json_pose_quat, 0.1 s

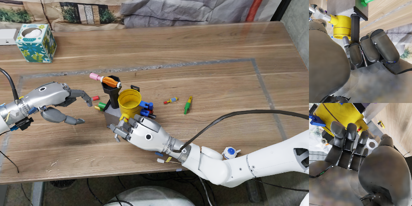R 409 73 131, 20 83 -51, 23 47 85, 47, tips -69 134 238, -71 194 236, -92 134 186, -105 129 163, -107 127 139. L 442 176 197, 4 -53 -85, 88 -39 28, 43, tips -75 134 220, -74 190 221, -36 153 135, -15 153 131, 1 157 123. Camera 23 -17 876, 55 -3 -84, -5 -100 0
{"right": {"position": [0.409, 0.073, 0.131], "rotation": [0.030, 0.151, 0.857, 0.492], "gripper": 0.047, "thumb": [-0.069, 0.134, 0.238], "index": [-0.071, 0.194, 0.236], "middle": [-0.092, 0.134, 0.186], "ring": [-0.105, 0.129, 0.163], "little": [-0.107, 0.127, 0.139]}, "left": {"position": [0.442, 0.176, 0.197], "rotation": [0.246, 0.825, 0.493, -0.126], "gripper": 0.043, "thumb": [-0.075, 0.134, 0.220], "index": [-0.074, 0.190, 0.221], "middle": [-0.036, 0.153, 0.135], "ring": [-0.015, 0.153, 0.131], "little": [0.001, 0.157, 0.123]}}

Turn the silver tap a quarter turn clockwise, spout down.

{"right": {"position": [0.402, 0.053, 0.147], "rotation": [0.029, 0.156, 0.859, 0.487], "gripper": 0.050, "thumb": [-0.069, 0.135, 0.238], "index": [-0.071, 0.193, 0.236], "ring": [-0.105, 0.129, 0.162]}, "left": {"position": [0.438, 0.172, 0.196], "rotation": [0.227, 0.797, 0.523, -0.200], "gripper": 0.050, "thumb": [-0.076, 0.132, 0.220], "index": [-0.075, 0.192, 0.221]}}
